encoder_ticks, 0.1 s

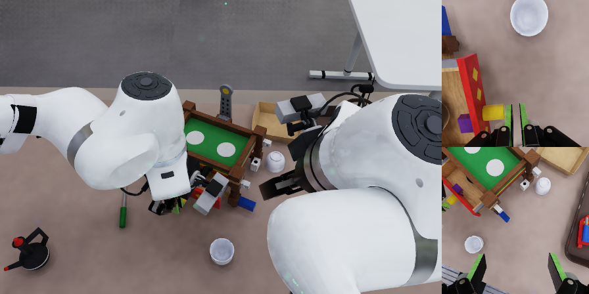R joints -5 -55 37 -152 36 127 -12, 348 -171 221, 39 15 -91, 38 -93 0, 88. L joints -65 -4 21 -131 3 129 71, 371 58 90, 0 0 -100, -91 42 0, 13. Camera 12 -52 743, 63 2 -78, 3 -100 0
1996,1417,2470,316,2461,3494,1910,88,1310,1999,2290,557,2083,3511,2858,13

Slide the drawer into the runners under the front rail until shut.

1996,1417,2470,316,2461,3494,1910,87,1312,2017,2294,577,2075,3510,2871,14
